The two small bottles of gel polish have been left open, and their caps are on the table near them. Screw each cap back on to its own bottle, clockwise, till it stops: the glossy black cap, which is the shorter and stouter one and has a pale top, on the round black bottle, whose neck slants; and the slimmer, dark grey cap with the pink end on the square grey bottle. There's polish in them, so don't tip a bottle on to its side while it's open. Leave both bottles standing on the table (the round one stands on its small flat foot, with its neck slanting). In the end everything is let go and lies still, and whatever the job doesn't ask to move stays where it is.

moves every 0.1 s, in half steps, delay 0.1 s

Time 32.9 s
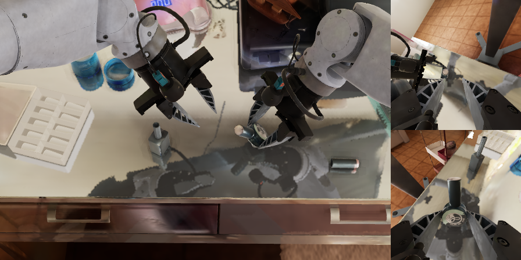C561 R523713357445581479462499593044e585630306 L500689354555580478422540451034e431597311

R524508501500504494490 L494494500500490500500e478498493
R520506501500504494490 L496496500500492500500
R514504501 L500496500
R508506502 L496498498498492500520
R506508502 L494496500498486502520
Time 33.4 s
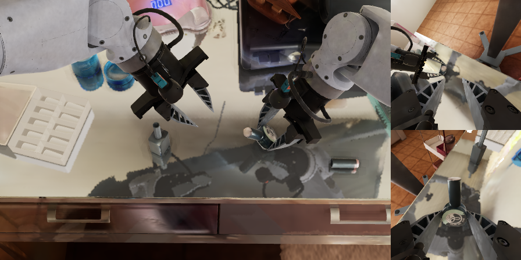C561 R526714357448583479464501593044e587630305 L499688354556581481426539446043e427596309

R506512500 L494494500500484500512
R504514498 L494494498500484500500
R504514498 L490496497500484502500
R502510498 L494496498500490500500
R502506498 L498496500
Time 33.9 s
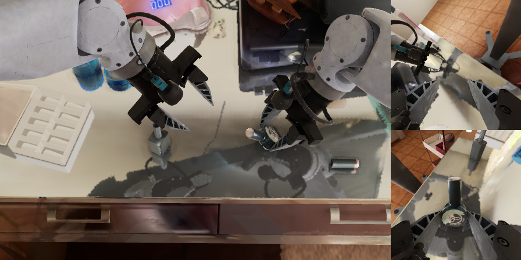C561 R527716357448583480465500594044e586631305 L498688354557581488433538437054e424594307

R502506498
R502506498
R502506498
R502504498
R502504498
R502504498
R502504498
R502504498500500500525
R502504498500500500525
R502504498500500500521
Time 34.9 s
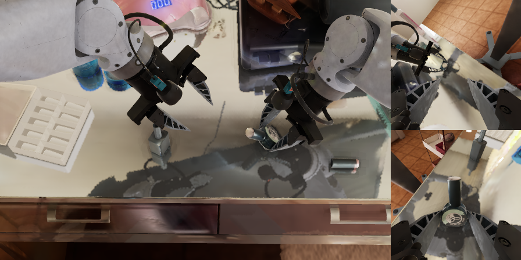C561 R528717357448583480464500593064e586631305 L498687354557581488433538436054e423593306

hold
hold
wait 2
R510482505 L492498498498484500500
R520468507 L482496495496466500500
R537452510500502498475 L479496491496466500500
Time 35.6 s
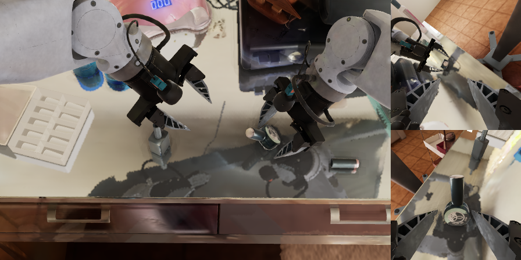C561 R529715357448583479464501593067e588630304 L496687354559581495442538428054e421592304

R548446507502504496475 L481496489498472500500
R550446505502506496486 L484498491498476500500
R558456495503512490500 L484498491498476498500
R567466488501520482500 L482498491498472496500
R563472484501518484500 L483500489496476496500
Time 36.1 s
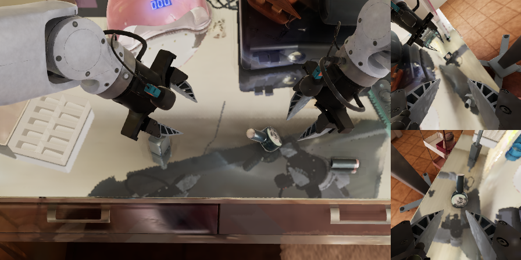C561 R542705356453587484472503596043e596623298 L491686353559580509463537415054e413590298

R561478482503518484500 L483500489496474496500
R567482478505524480500 L480500491496470496500
R555484481505518486500 L485500489498478496500
R555488479505518486500e533476456 L485502489498476494500e463516474
R564496474505524482500e535478450 L483504489496470492500e458520469
